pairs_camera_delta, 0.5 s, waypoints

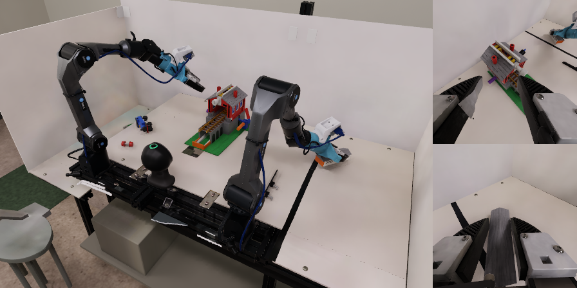R 435 30 1085, 80 24 55, 37 53 -76, 43. L -69 -236 1206, 75 40 53, 27 55 -79, 69. Camera 840, 0 -82 -57

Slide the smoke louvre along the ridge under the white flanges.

R: position x=+3 y=-8 z=-1 rotation rx=+0.4 ry=+0.3 rz=-1.0 grip=-43 | L: position x=+0 y=+0 z=+0 rotation rx=-0.1 ry=+0.0 rz=+0.0 grip=+1
